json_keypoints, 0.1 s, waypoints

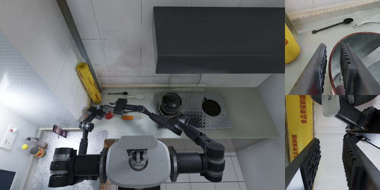R 530 248 204, 26 93 -25, -96 27 1, 23. L 550 329 136, 80 -38 -46, -42 -91 0, 15. Camera -130 -2 1444, 52 -3 -85, -2 -100 2
{"right": {"points": [499.7, 136.3, 233.7, 551.3, 242.6, 203.4, 509.4, 254.1, 203.6]}, "left": {"points": [453.7, 374.0, 191.4, 542.4, 312.8, 135.9, 557.5, 344.8, 135.8]}}

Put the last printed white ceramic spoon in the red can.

{"right": {"points": [501.0, 135.5, 232.6, 552.3, 241.7, 202.1, 511.6, 253.0, 201.9]}, "left": {"points": [453.9, 373.9, 192.2, 541.4, 310.7, 136.1, 558.4, 346.5, 136.2]}}
